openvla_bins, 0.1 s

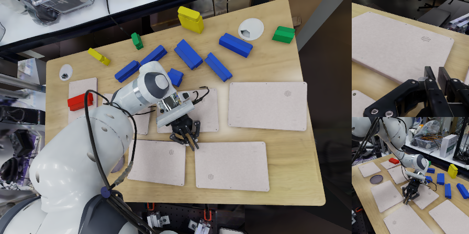R 70 113 664, 49 86 17, -87 47 13, 13. Camera 700, -28 -10 -95

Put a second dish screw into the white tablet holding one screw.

128 128 129 128 128 129 0
